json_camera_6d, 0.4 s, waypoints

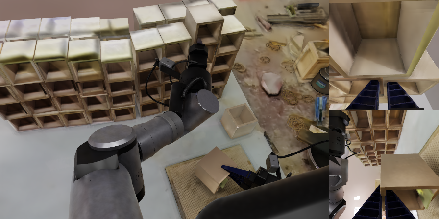R 180 175 726, -83 -45 33, -1 61 79, 7. L 107 -214 771, 8 -81 59, 4 -58 -81, 14. Camera 806, 4 -59 -81
{"right": {"position": [0.180, 0.175, 0.726], "rotation": [0.556, -0.658, 0.508, -0.009, 0.607, 0.795], "gripper": 0.007}, "left": {"position": [0.107, -0.214, 0.771], "rotation": [-0.996, -0.085, 0.014, 0.038, -0.585, -0.810], "gripper": 0.014}}

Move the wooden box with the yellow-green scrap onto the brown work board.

{"right": {"position": [0.181, 0.182, 0.730], "rotation": [0.558, -0.655, 0.510, -0.006, 0.611, 0.792], "gripper": 0.000}, "left": {"position": [0.107, -0.214, 0.771], "rotation": [-0.996, -0.083, 0.014, 0.037, -0.585, -0.810], "gripper": 0.000}}
